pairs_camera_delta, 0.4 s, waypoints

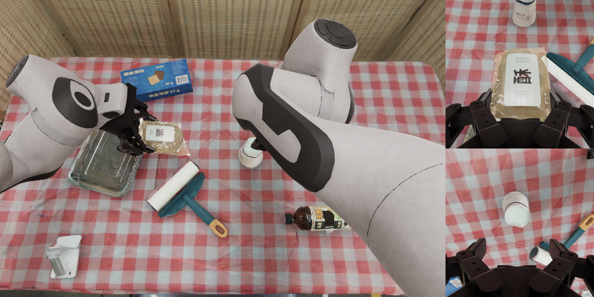R 85 -46 743, -25 38 89, -17 89 -42, 85. L -182 -34 791, 53 31 79, 0 93 -36, 69. Camera 860, 1 -35 -94

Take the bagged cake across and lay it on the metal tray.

R: position x=+0 y=+16 z=+23 rotation rx=+0.5 ry=+18.6 rz=+9.1 grip=+1 | L: position x=-115 y=-35 z=+51 rotation rx=-0.5 ry=+11.0 rz=+10.1 grip=-1
